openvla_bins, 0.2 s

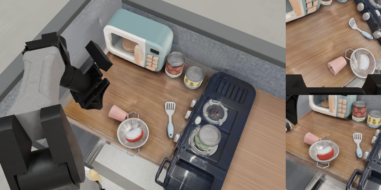R -139 23 708, 53 27 80, 52 65 -56, 38. Camera 757, 0 -42 -91

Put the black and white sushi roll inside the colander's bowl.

115 120 133 133 121 130 143
